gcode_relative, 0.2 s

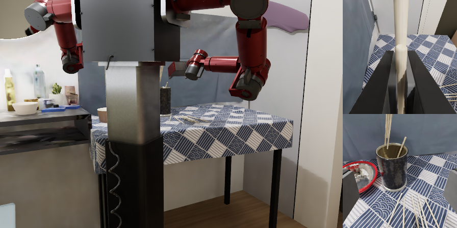R 462 42 237, 64 68 -34, 73 -69 0, 78. L 599 194 338, 69 -60 -41, -66 -75 -1, 4. Camera -817 -560 295, 88 44 -18, 45 -89 0

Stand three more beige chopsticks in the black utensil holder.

T1 G91 G1 X0.0 Y0.0 Z0.0 A0.0 B0.0 C0.0 S77.8
T2 G91 G1 X-0.9 Y0.3 Z-12.2 A0.0 B0.0 C0.0 S0.0
